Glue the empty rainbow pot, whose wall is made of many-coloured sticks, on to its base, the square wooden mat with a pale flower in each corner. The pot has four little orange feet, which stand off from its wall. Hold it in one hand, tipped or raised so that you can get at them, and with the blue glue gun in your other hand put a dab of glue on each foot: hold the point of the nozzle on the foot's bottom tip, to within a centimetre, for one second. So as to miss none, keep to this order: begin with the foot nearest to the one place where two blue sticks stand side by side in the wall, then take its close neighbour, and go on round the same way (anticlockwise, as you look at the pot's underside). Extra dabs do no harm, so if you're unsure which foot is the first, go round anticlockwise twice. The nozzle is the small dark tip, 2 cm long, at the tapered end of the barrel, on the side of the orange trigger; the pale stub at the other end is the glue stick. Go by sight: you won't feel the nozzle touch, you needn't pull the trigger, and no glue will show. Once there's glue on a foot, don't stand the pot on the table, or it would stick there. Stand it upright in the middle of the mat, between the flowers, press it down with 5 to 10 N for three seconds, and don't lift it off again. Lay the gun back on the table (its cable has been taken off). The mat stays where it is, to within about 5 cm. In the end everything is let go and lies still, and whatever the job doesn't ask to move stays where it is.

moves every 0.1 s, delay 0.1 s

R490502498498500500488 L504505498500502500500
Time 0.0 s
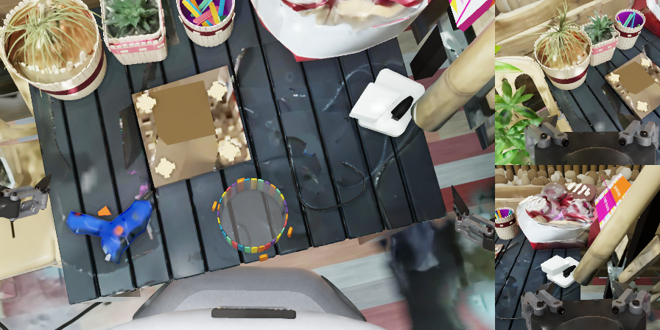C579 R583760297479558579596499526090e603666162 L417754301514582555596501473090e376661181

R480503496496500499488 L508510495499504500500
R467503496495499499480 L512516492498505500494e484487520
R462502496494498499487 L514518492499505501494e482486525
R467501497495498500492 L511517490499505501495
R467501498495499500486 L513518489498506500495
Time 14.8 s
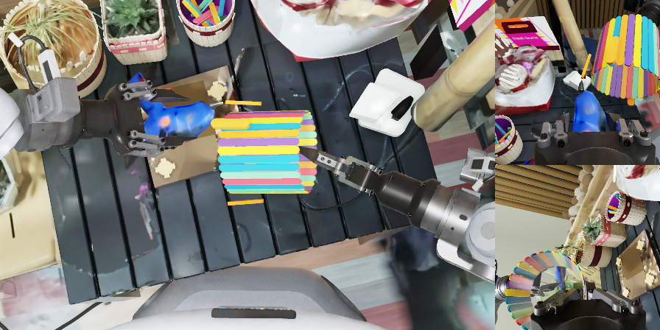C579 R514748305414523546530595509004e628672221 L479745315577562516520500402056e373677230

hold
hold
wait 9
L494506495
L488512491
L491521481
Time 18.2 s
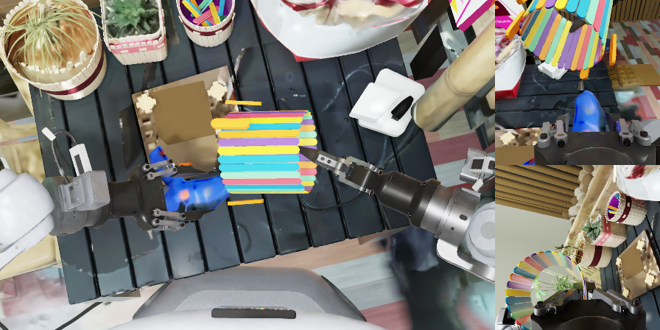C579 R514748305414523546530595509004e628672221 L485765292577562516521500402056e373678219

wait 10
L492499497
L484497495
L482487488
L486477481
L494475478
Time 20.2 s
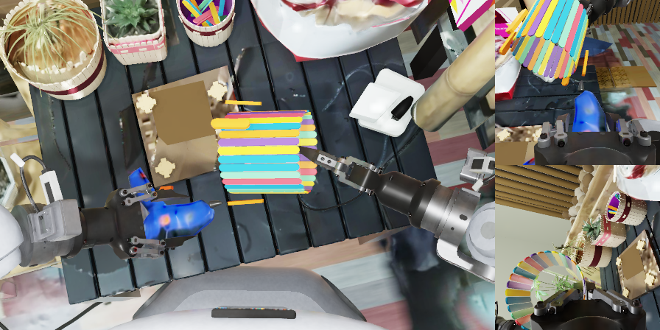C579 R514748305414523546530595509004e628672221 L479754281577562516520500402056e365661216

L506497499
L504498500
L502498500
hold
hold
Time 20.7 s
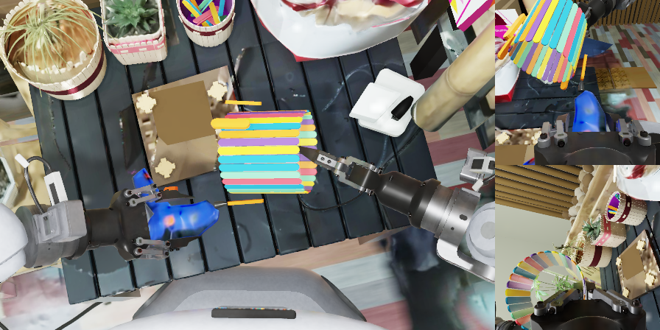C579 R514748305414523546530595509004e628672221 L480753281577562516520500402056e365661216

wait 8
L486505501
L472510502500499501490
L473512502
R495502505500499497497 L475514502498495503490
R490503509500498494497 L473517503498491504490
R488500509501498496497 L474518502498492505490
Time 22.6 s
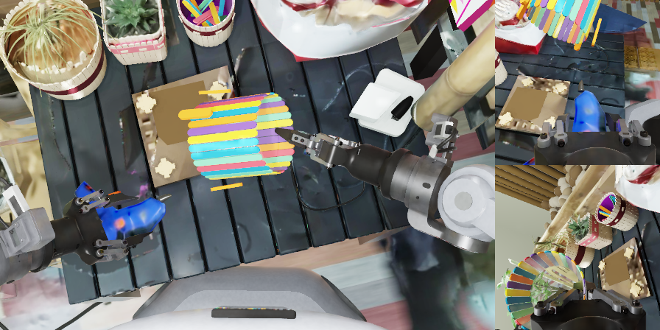C579 R506752313420543542553584514004e625676228 L459768284563572529544498410056e363656214

R479500515503494484497 L488526500496489506490
R481501515502495484497 L489525501496489506490
R480501514503495484497e482519524 L490525501496489506490
R481501514503494483497e479518527 L490524501497490505490
R481501514502495484497 L490523501497491505490
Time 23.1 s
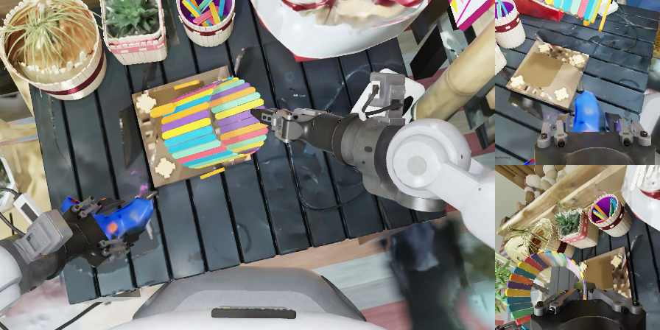C579 R498755320434565537575563523004e617684240 L453781285548581535561498421056e367664209

R481501516503495484497 L490524501497491505490
R481504513502494483497 L492524502497491504490e514522488
R483507514502495483497e473503546 L493525501497492503490e514522490
R483509515503495483497e472497549 L493525502498493503490
R485514514503494482497 L495524501499495503490
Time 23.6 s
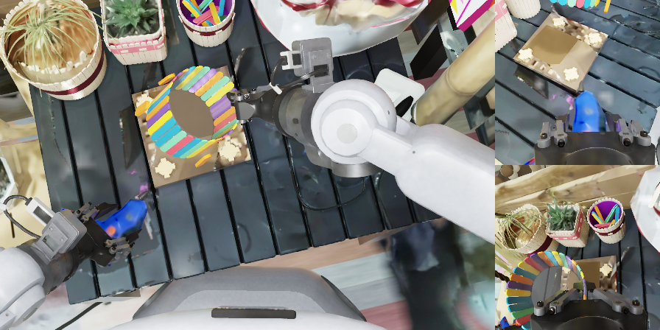C579 R490758327454581536588536532004e604690258 L450792286536585537572499431056e373674205

R484516513502495482497 L498522500499497502490
R487522512502496482497 L499520500
R488526511502495483497e462491540 L500519500
R494531507501496487497e474486534 L501515499
R500527508502498491497 L502512499
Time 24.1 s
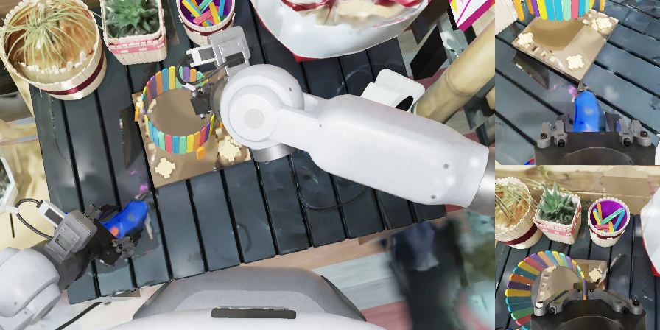C579 R483768333476590536591508541004e586690276 L449802286533587538575501434056e378681204

R502525503501499494497 L501508500
R499517501500499496497e491491514 L501506500
R500515499e495487515 L501505499
R502511503 L501504499
R502512501 L501504499
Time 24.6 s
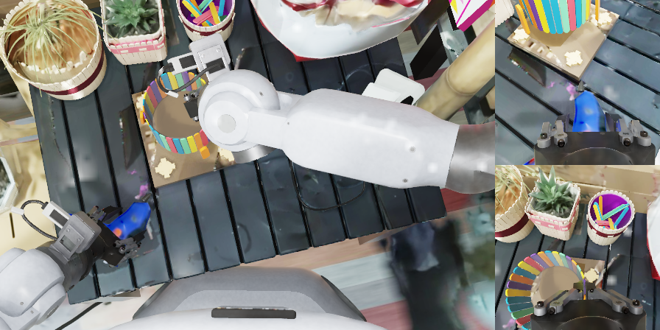C579 R482777334482591537590501543004e580686283 L450805286533587538575501434056e379683205

R500510500 L500504500
R500509499e498491509 L501503500
R501509498e498489510 L501503500
R502506502 L501503499
R501505501 L500503499
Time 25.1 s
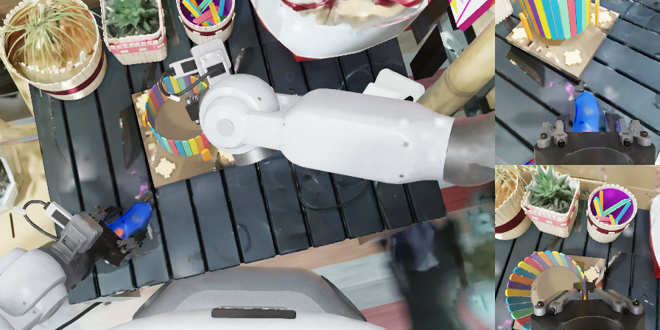C579 R482781334482591537590501543004e579683285 L450806286533587538575501434056e380684205

R500503500 L500503499
Re499493506 L501504500
Re499493506 L501504500
L501502499
hold
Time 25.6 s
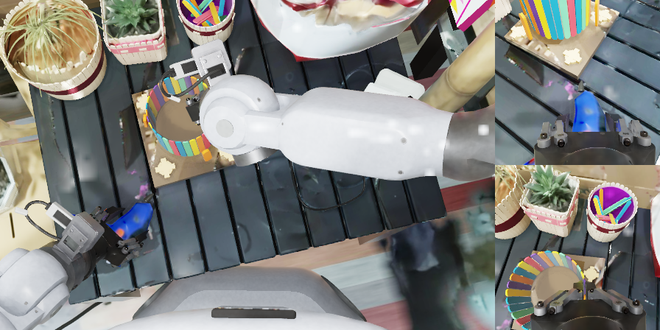C579 R483782334482591537590500543004e579682287 L450807286533587538575501434056e381685205

hold
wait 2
R500502500 L500501500500500500521
R500504500 L500501500500500500521
R500505500 L500501500500500500519
R501505499 L499501499500500500507
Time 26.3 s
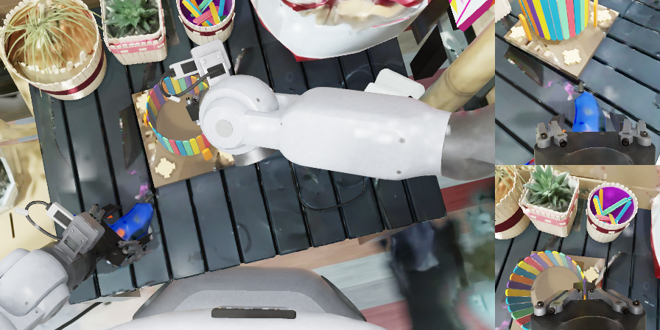C579 R483783335482591537590500543004e578682287 L451807286533587538575501434072e381685205

R500505498
R500505498e499496504
R500504498e499495505
hold
R500501501
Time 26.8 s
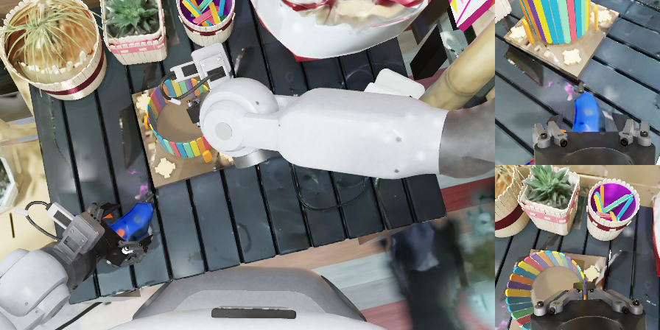C579 R483784334482591537590500543004e577681288 L451807286533586538575501434076e381685205

R500501500
R500501500
R500502499
R500502499
R500502499
R500502499
R500503499
R500503499e499497503
R500503498e499496503
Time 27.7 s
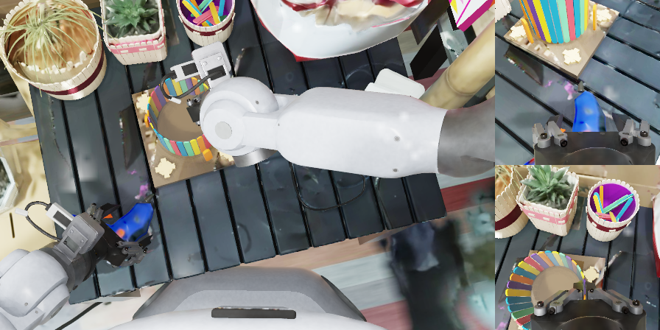C579 R483785335482591537590500543004e577681288 L451807286533586538575501434076e381685205

hold
R501502499
R500500500
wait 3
R501501500
R500502500
R500502500
R501502499
R501502499
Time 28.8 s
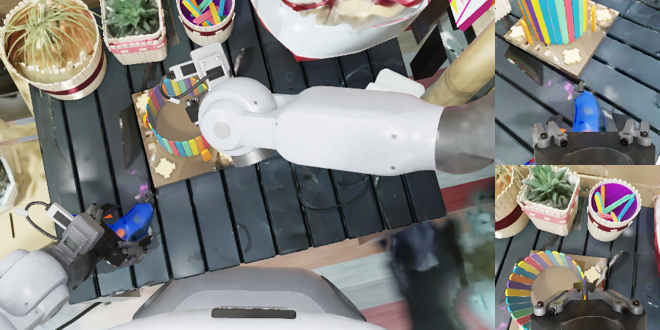C579 R482785335482591537590500543004e576680289 L451807286533586538575501434076e381685205

R501502499
R501502499
R501502499
R501502499
R501502499
R501502499
R501502499
R501502499
R501502499
R501502499
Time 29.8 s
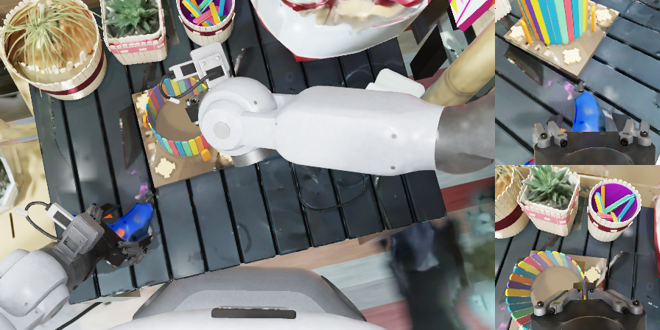C579 R482785335482591537590500543004e576680289 L451807286533586538575501434076e381685205

R501502499
R501502499
R502502499
R502502499
R501502499
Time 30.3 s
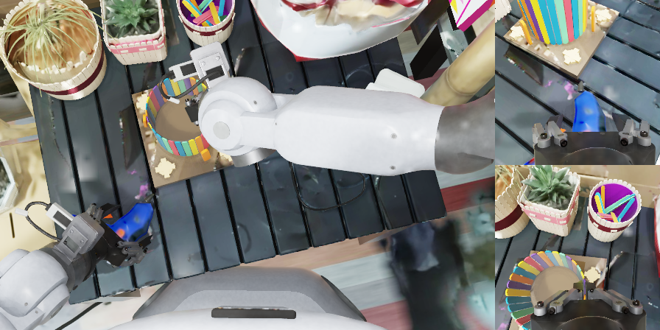C579 R482785335482591537590500543004e576680289 L451807286533586538575501434076e381685205

R501502499
R502502499
R502502499
R501501499
R501501499
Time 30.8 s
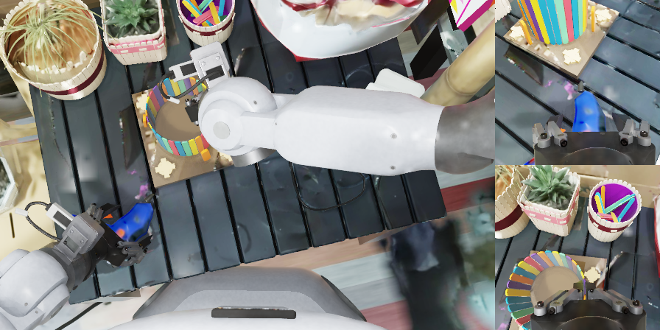C579 R482785335482591537590500543004e576680289 L451807286533586538575501434076e381685205

R501502499
R502502499
R502502499
R501501499
R501501499
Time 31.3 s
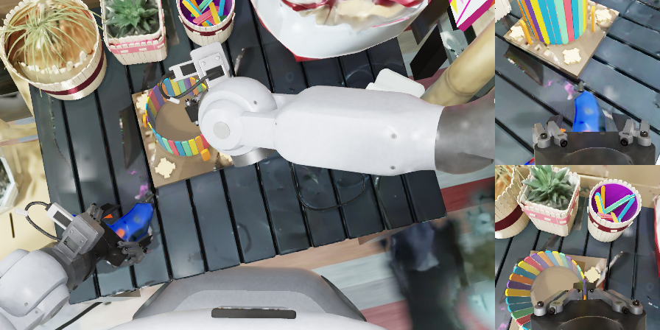C579 R482785335482591537590500543004e576680289 L451807286533586538575501434076e381685205

R501502499
R502502499
R502502499
R501501499
R501501499
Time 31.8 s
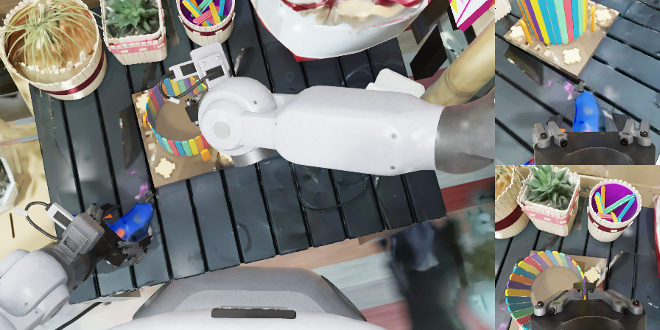C579 R482785335482591537590500543004e576680289 L451807286533586538575501434076e381685205

R501502499
R502502499
R502502499
R501501499
R501501499
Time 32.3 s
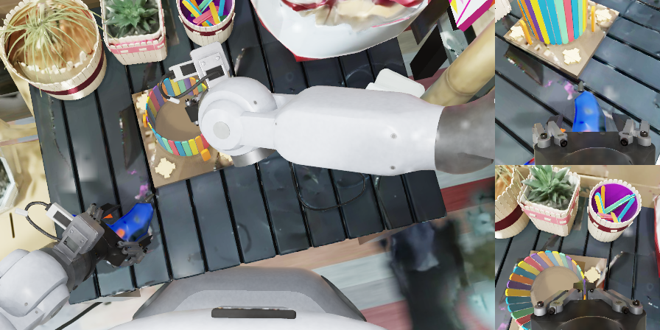C579 R482785335482591537590500543004e576680289 L451807286533586538575501434076e381685205

R501502499
R502502499
R502502499
R501501499
R501501499
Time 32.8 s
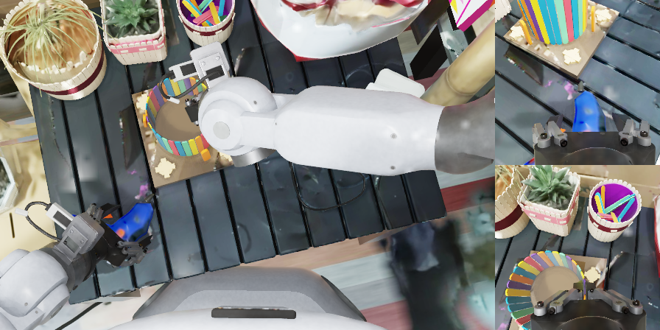C579 R482785335482591537590500543004e576680289 L451807286533586538575501434076e381685205

R502502499
R502502499500500500533
R501501499500500500533
R501501499500500500526
R501500499500500500508
hold
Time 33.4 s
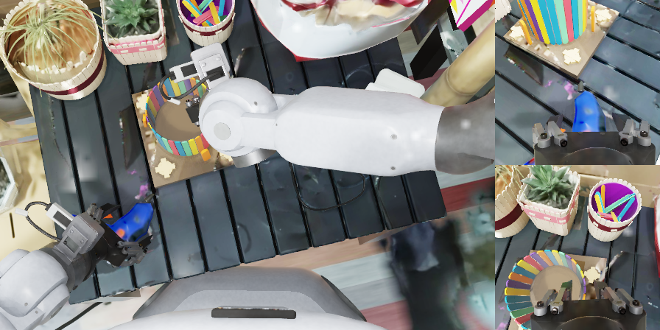C579 R482786335482591537590500543034e576680289 L451807286533586538575501434076e381685205

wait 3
R500490497 L499490499
R501480496 L498479498
R500465495 L497465497
R501455494 L496458494
R500456491 L495459492
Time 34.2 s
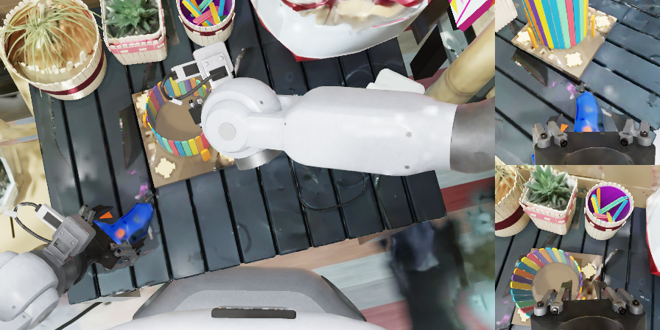C579 R484777332484592537590499543035e580677290 L448798284532587537575501434076e376678204

R500460489 L495462491
R501469491 L496470493
R500474493 L497476494
R500485497 L500487497
R498493500 L502494500
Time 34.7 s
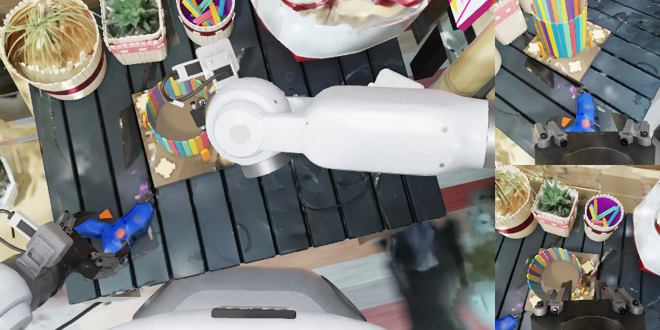C579 R486762327483591537590500543035e586672290 L445784280532587537575501434076e368664203

R499498502 L502498501
R500498502 L502498501
R500498502 L501499501
R500498502 L501499501
R499498502 L501499501
R499498502 L501499501
R499498502 L501499501
R499498502
R499498502
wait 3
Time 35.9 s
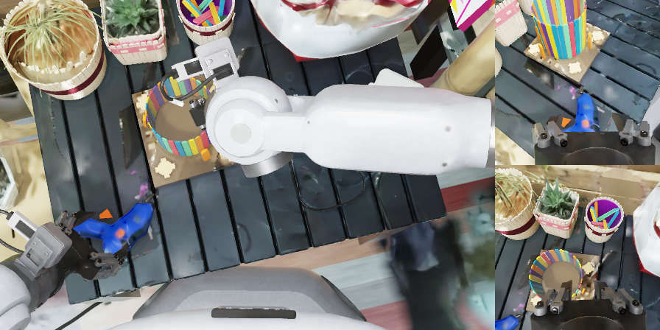C579 R486761328482591537590500543035e586671290 L445783280533587538575501434076e368663203

hold
hold
hold
hold
hold
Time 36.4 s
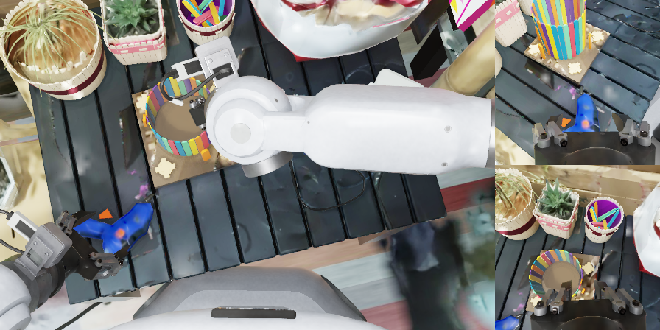C579 R486761328482591537590500543035e586671290 L445783280533587538575501434076e368663203

hold
hold
hold
hold
hold
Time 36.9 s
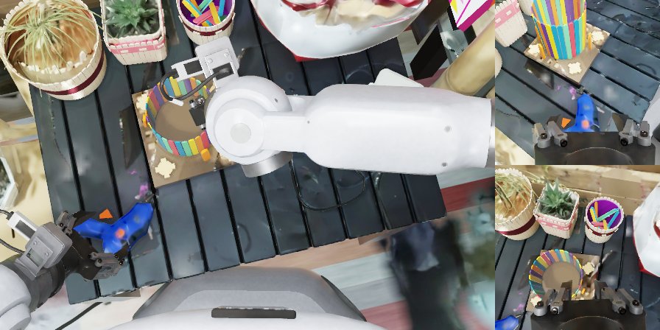C579 R486761328482591537590500543035e586671290 L445783280533587538575501434076e368663203

done
